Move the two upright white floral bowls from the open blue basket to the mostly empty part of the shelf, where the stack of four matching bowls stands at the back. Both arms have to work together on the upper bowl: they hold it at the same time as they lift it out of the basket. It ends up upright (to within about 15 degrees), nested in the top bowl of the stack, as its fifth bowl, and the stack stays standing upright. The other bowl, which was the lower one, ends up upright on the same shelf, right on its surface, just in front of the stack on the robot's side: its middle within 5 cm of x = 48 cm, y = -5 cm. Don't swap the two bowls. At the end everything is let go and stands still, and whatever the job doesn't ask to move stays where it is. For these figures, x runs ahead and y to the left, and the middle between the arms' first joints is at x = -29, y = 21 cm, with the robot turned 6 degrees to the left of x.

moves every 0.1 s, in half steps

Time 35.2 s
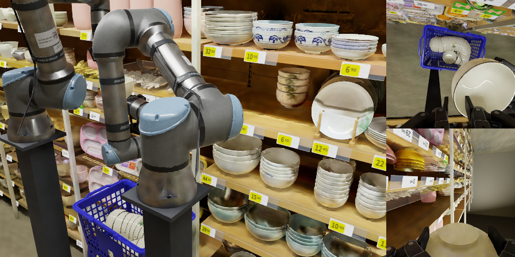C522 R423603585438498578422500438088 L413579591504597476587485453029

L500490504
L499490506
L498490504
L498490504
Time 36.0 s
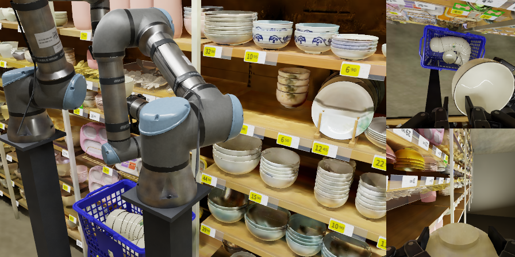C522 R423602585438498578422500438088 L413577592504597476587485453029

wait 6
R525498499500504500500
R596488492502512499500
R691472473502524499500
R788450443504538500500
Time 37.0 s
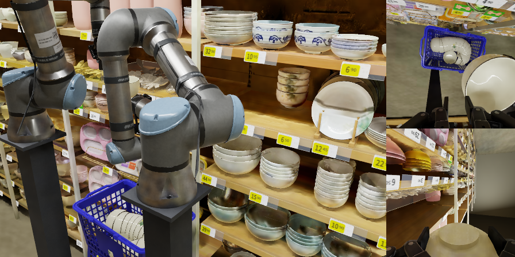C522 R433601585442498581419500441088 L413577592503597477587486453029

R752454447504532500500
R792438412504540500500
R713452426502530499500
R741438392502538499500
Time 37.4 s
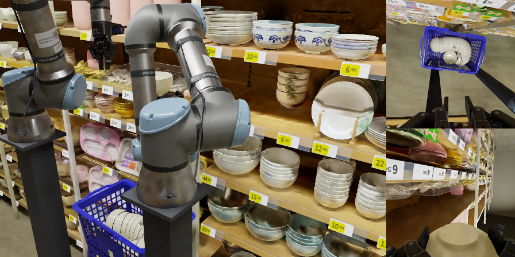C522 R462596578453497588412501453088 L413577592503597477587486453029

R679452412502528499500
R698440386503534498500
R687438376503534498500
R660442386503530498500
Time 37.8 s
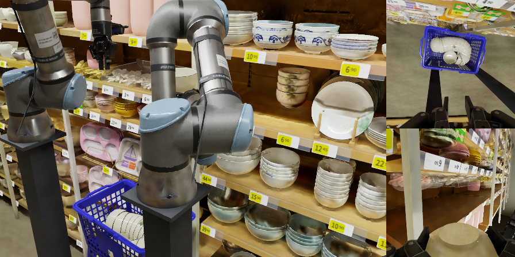C522 R489589564467497594406501467088 L413577592503597477587486453029

R615456412502522499500
R570472442502514499500
R536484468500508500500
R518492484
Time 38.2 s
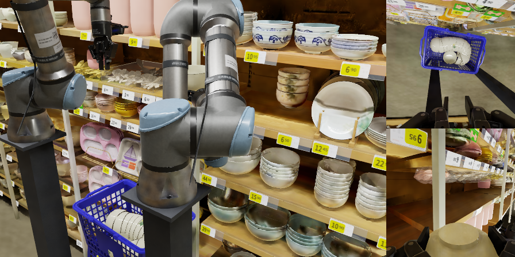C522 R499585556474496596404502474088 L413577592503597477587485453029

R509496492
R505496497
hold
hold
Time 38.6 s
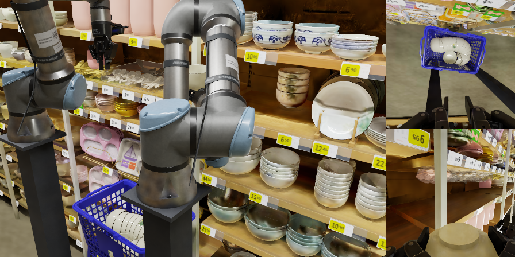C522 R501584555475496597403502475088 L413577592503597477587485453029

hold
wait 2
R516506514500504500500
R564516550500520500500
R636528597501544502500
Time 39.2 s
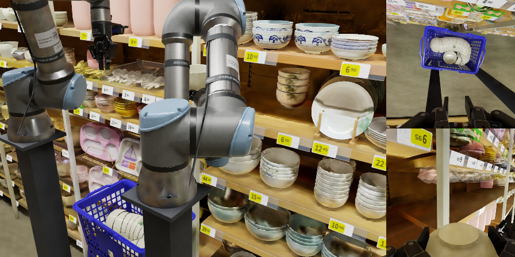C522 R502584556475497597403502476088 L413577592503597477587485453029

R722534640499570503500
R698528621499562503500
R761524634499578503500
R701514596498558501500
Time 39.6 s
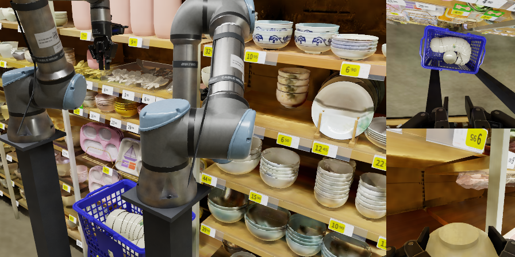C522 R528588572504497600400501504088 L413577592503597477587485453029

R758504600498574501500
R700500571498556501500
R751488570498570501500
R779474557498576501500
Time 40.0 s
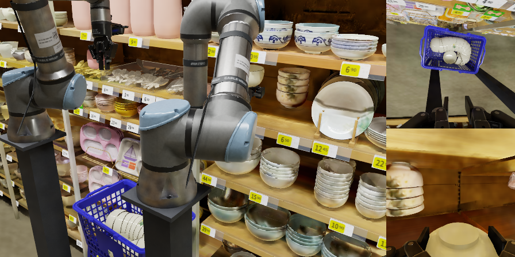C522 R555589582531498595405500531088 L413577592503597477587485453029

R729476541498562501500
R724468527498562501500
R677470515500548500500
R625476507500534500500
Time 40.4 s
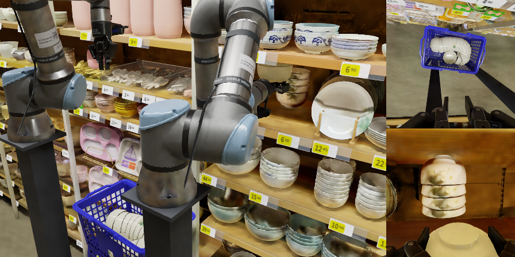C522 R582586587554498584416500554088 L413577592503597477587485453029

R578484503500522500500
R542490502500512500500
R520494502
R510496501
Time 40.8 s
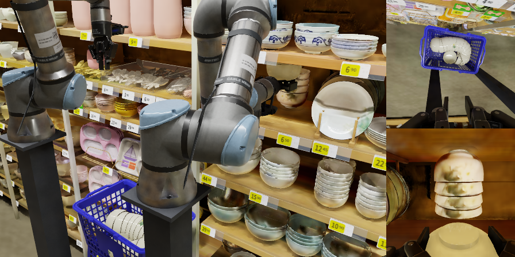C522 R589584587560499580420500560088 L413577592503597477587485453029

R504498500
hold
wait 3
R497492533498498497500
R487474593492498495500
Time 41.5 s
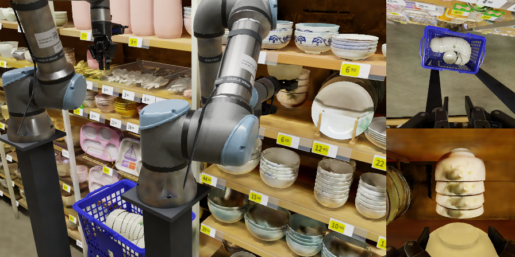C522 R590584587560498580420500560088 L413577592503597477587485453029

R482464622490498492500
R482468610491498494500
R486476579492498495500
R491486546
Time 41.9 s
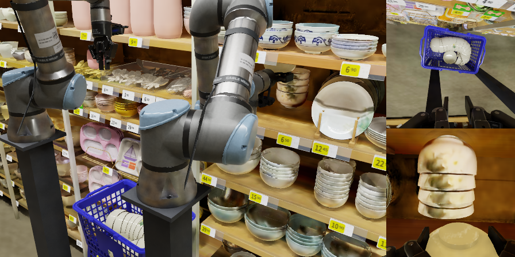C522 R588580600559500580420505559088 L413577592503597477587485453029

R493492523
R496496512
R497498507
hold
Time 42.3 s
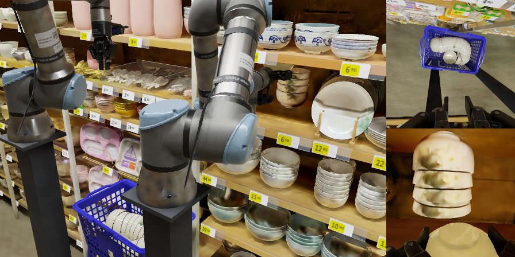C522 R588580602559500581419506559088 L413577592503597477587485453029

hold
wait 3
R505500504497500499500
R509498511493502497500
R514496519491502496500
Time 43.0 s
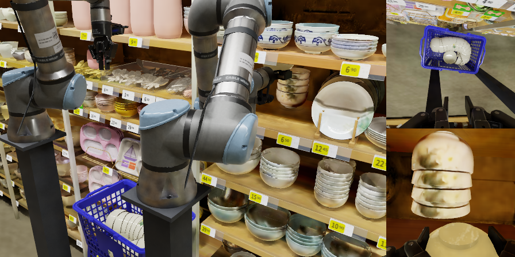C522 R588580603559501581419506559088 L413577592503597477587485453029

R519494526488502496500
R524496530487502499500
R525496532487502499500
R525496532488502500500
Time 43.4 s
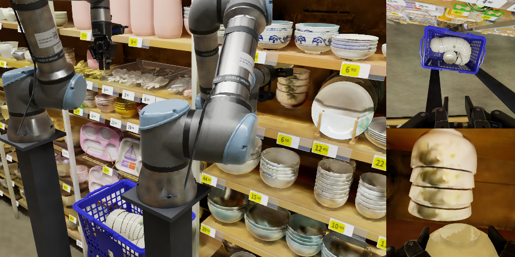C522 R590579607560505580420510559088 L413577592503597477587485453029

R525498532489502502500
R525498532489504502500
R526498534490504504500
R527498532492504503500
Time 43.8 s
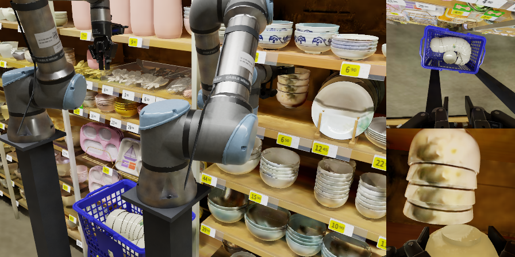C522 R593579611560509579420512559088 L413577592503597477587485453029

R527498532494504501500
R527500532
R527500532497504499500
R529504531
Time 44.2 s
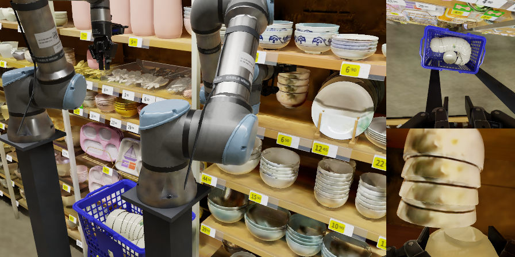C522 R596578615561510578421513560088 L413577592503597477587485453029

R529504531498504497500
R528504530494502494500
R527504528492502491500
R523504526489500486500
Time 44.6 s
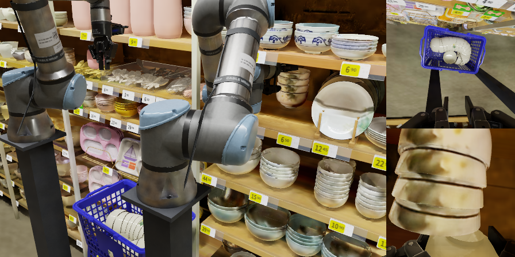C522 R599579618562510577422516561088 L413577592503597477587485453029

R521504522484500482500
R517506515483498480500
R512508511482496478500
R504510500485494479500
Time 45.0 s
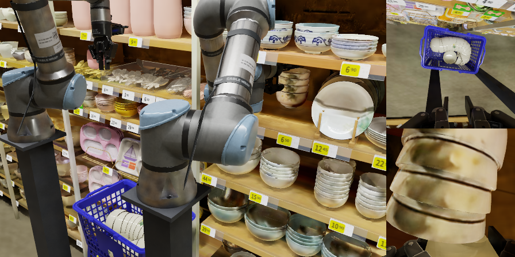C522 R600579621563511577423526559088 L413577592503597477587485453029

R496514490486490481500
R490516480488488484500
R486520473489488486500
R483522468489486486500
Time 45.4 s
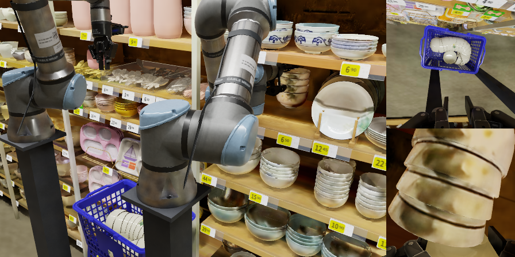C522 R599580619560510579423535554088 L413577592503597477587485453029

R482520467489486486500
R483518466490486487500
R483518466490486487500
R486514471495488492500
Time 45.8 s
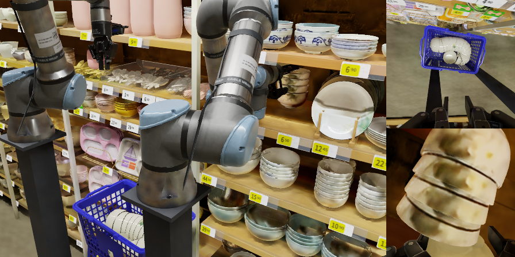C522 R597582616556510582422540548088 L413577592503597477587485453029

R490510473499490498500
R496504482504494507500
R499498487510496515500
R502494492513500520500
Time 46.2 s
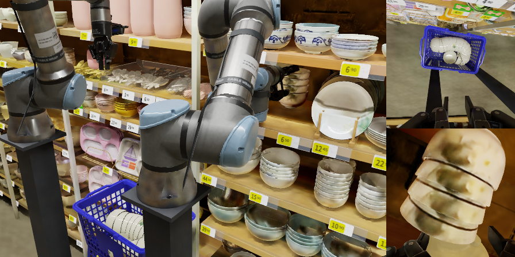C522 R596583613553510584420539545088 L413577592503597477587485453029

R503492493515500524500
R504490495517500527500
R504490495517500527500
R504490495516500530500
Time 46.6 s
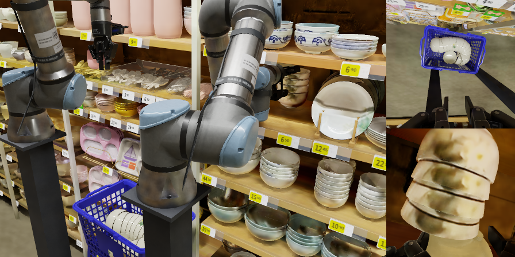C522 R596582613552510585417528548088 L413577592503597477587485453029

R505490497516500530500
R505490497516502530500
R505490497515502528500
R505490497515502528500
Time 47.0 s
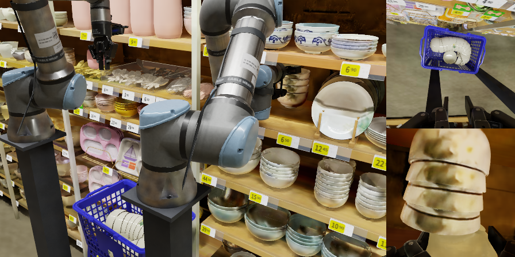C522 R597580612551510586414514549088 L413577592503597477587485453029

R505490497515500528500
R507490493514498527500
R508490490513498525500
R514492484512494519500
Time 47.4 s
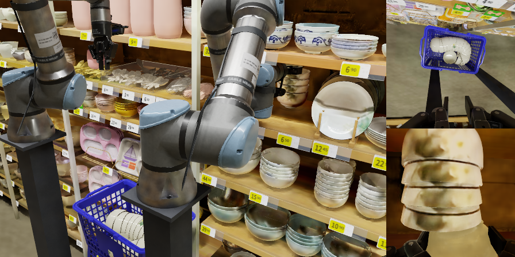C522 R597578612549510586413502549088 L413577592503597477587485453029

R517494478508490514500
R519496474505486508500
R524496471505484504500
R524494471505486504500
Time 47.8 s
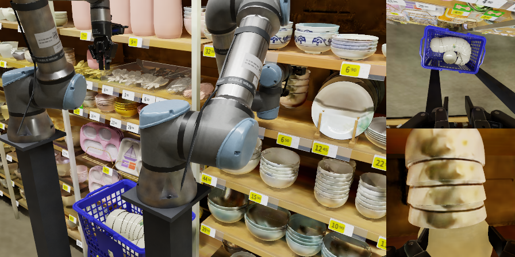C522 R599578609544510589411496545088 L413577592503597477587485453029

R524494471505486504500
R518486477508494505500
R511480484512500504500
R503478486513504506500
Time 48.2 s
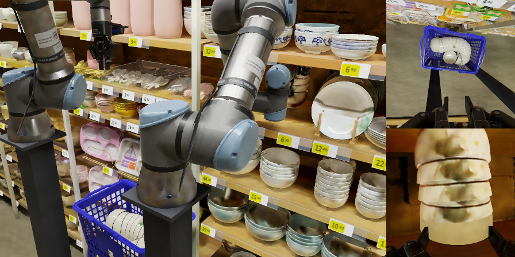C522 R602576607541508591409494542088 L413577592503597477587485453029

R497476488513508506500
R493484485510508505500
R492490484508506505500
R491494482504504502500
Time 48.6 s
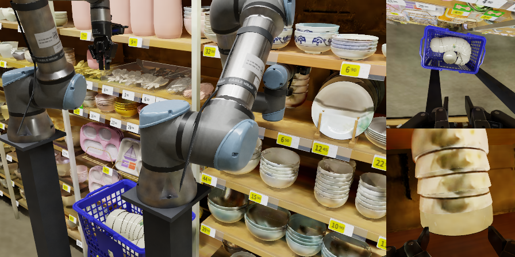C522 R601574605544504590411490544088 L413577592503597477587485453029

R492498484
R493500485
R494500487
R494502487
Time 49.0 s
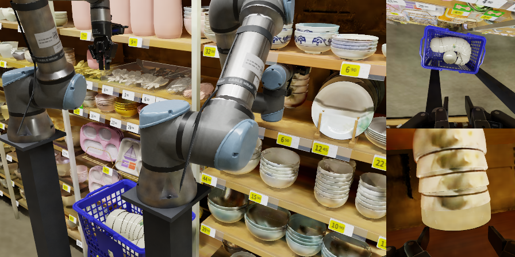C522 R600573603544504590411489544088 L413577592503597477587485453029

R494502490
R494502490
R494502490500502500500
R495502492
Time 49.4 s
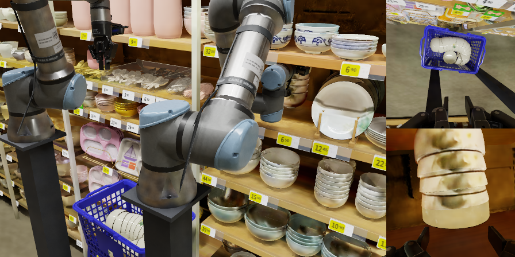C522 R600573602544504589411489545088 L413577592503597477587485453029

R495502492
R496502490
R497502492
R497502492
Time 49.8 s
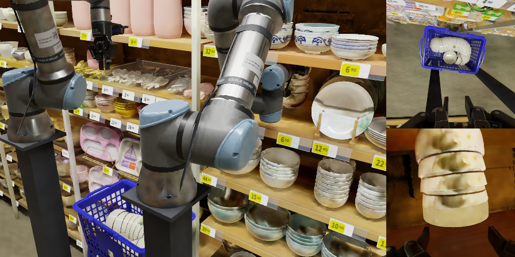C522 R599573601545504589411489545088 L413577592503597477587485453029

R496502493
R495502492
R495502492
R495502492
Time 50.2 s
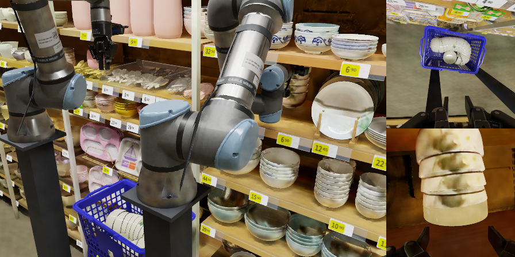C522 R599573600545504589411489545088 L413577592503597477587485453029

R497502495
R498502497
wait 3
L502508503
L501532513496498498500
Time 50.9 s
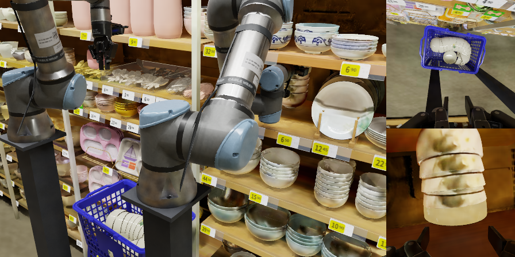C522 R598573600545504589411489545088 L413577592503597477587485453029

L501570528495496496500
L501618539490494492500
L496664547486490490500
L493704545484488486500
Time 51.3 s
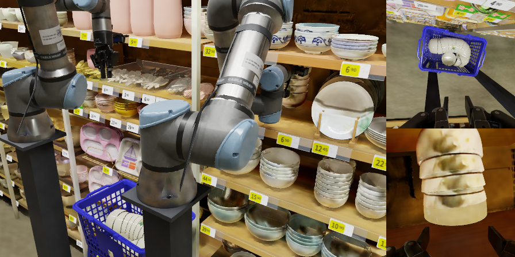C522 R598573600545504589411489545088 L413589597507596473588482455029

L490736532482486483500
L486754511481484481500
L483760485480484479500
L486698478485488483500
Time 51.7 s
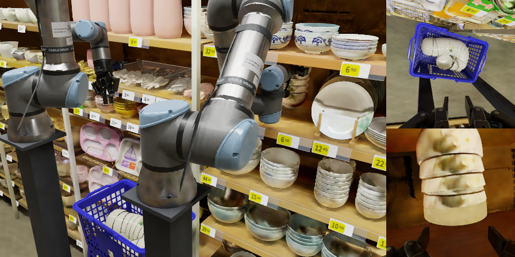C522 R598573600545504589411489545088 L411618600515593467588472462029

L487688456485486483500
L490674438485486483500
L492670423487484482500
L496656411487484482500
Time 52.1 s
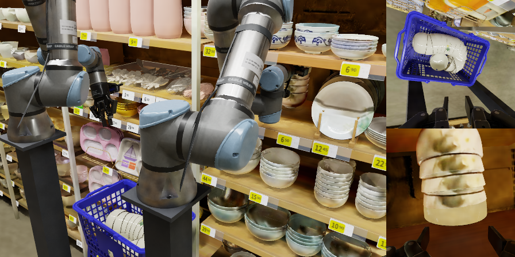C522 R598573600545504589411489545088 L410640594524590463588464469029

L499632408488486481500
L502602416490488485500
L504570434493490488500
L503542456495494492500
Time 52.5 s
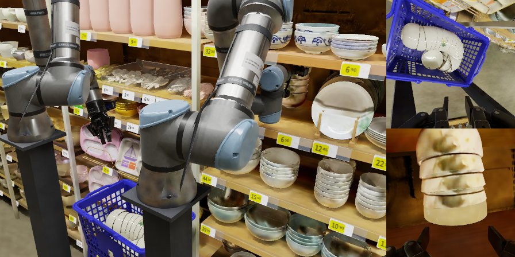C522 R598573600545504589411489545088 L410654584531586460587457476029

L502524473497496495500
L502512485
L502506492
L500502496
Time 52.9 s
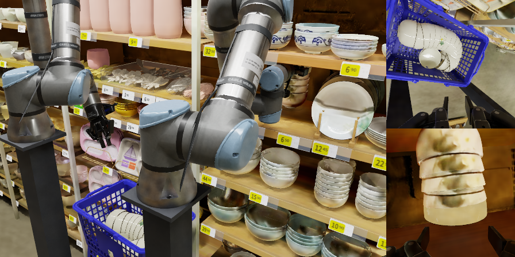C522 R598573600545504589411489545088 L410656582533585460587456477029

hold
hold
L501504502
L499518510501502502500
L499540522503504505500
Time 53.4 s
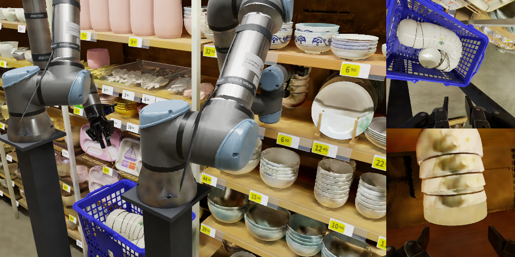C522 R598573600545504589411489545088 L410657582533585460587455477029

L498568534505506508500
L497600544507508512500
L498632550508512514500
L498664550510512515500
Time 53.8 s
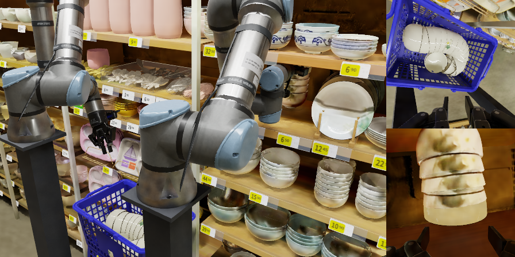C522 R598573600545504589411489545088 L410667586529588461587460473029

L501692544512514516500
L505718530513516518500
L506736513514516519500
L505748490516516518500
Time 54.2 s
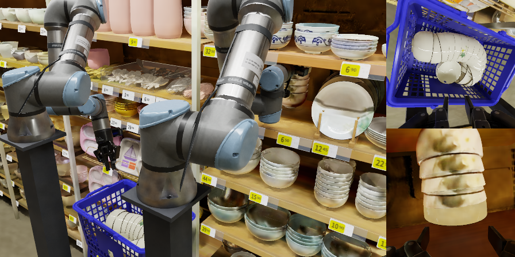C522 R598573600545504589411489545088 L410692591520591464588467466029

L505752466517516520500
L502748442518514517500
L497736424518514517500
L493716410517512515500
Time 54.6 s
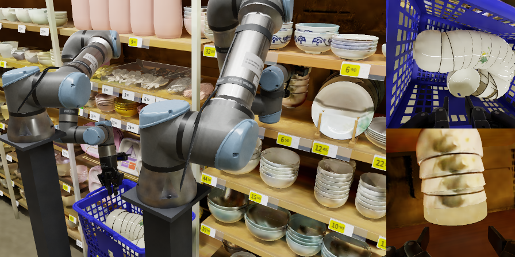C522 R598573600545504589411489545088 L410722585511595470588476459029

L489692403516510514500
L486662405514510510500
L485630415511508510500
L488592435509506506500
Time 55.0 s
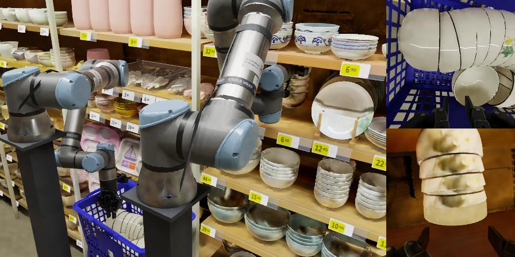C522 R598573600545504589411489545088 L409740575506596474587482455029

L491558456506504506500
L496534474
L497518488
L500510496
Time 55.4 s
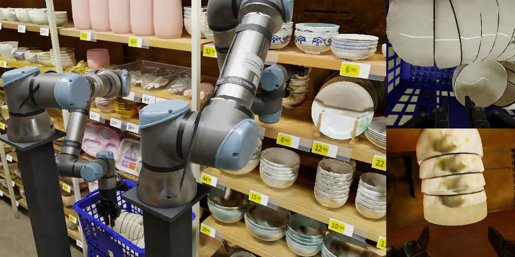C522 R598573600545504589411489545088 L408747570504597476587485453029

L500504500
hold
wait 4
L501540494
L502612477
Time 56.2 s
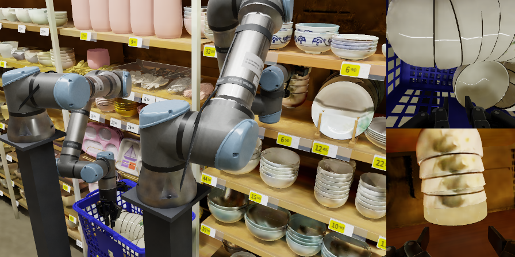C522 R598573600545504589411489545088 L408748570503597477587486453029

L504648465
L503632467
L502594473
L501554483
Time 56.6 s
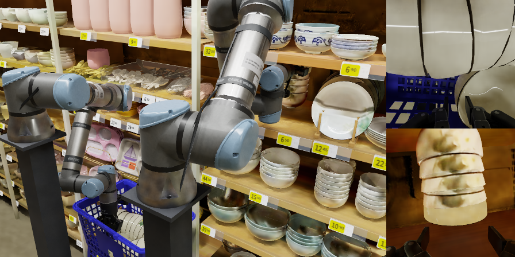C522 R598573600545504589411489545088 L409764567503597477587486452029

L501526490
L500512493
L500506496
L501502497
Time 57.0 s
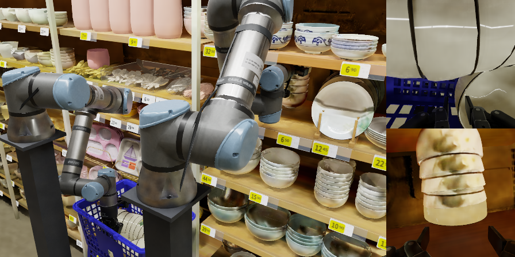C522 R598573600545504589411489545088 L409767566503597477587486453029

hold
hold
hold
hold
L500498500500500500471
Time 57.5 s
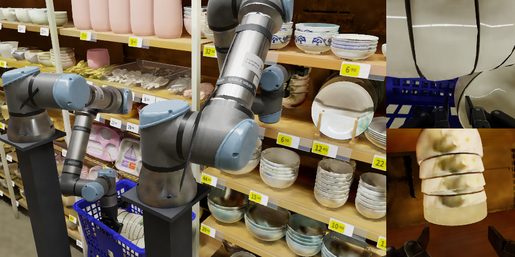C522 R598573600545504589411489545088 L409767566503597477587486453029

L500498500500500500471
L500498500500500500471
L499498503
L499498503500500500485
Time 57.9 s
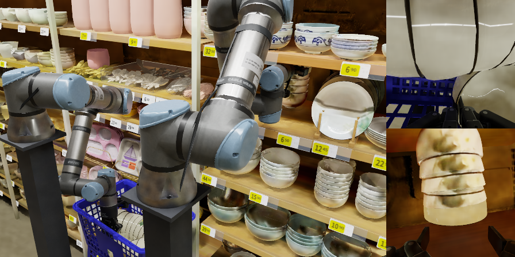C522 R598573600545504589411489545088 L409767565503597476587486453005

hold
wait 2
L500478500
L501454502
L502424503
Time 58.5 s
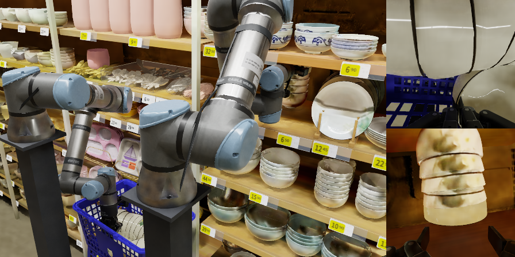C522 R598573600545504589411489545088 L409764566503597476587486453004

L503402505
L507380515
L509366525
L514348538
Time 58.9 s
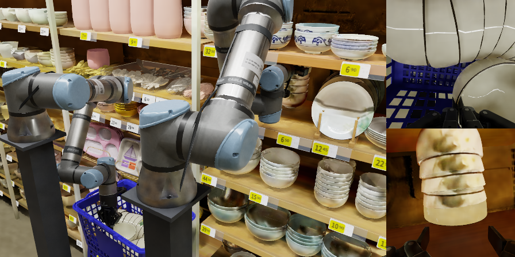C522 R598573600545504589411489545088 L409753567503597476587486453004

L516334549
L518324552
L515362540
L514358538
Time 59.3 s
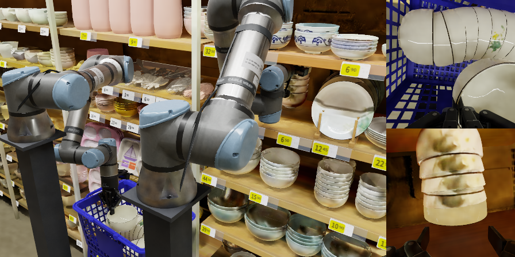C522 R598573600545504589411489545088 L411732573503597476587486453004

L515352535
L517336534
L519322535500504500496
L516360525
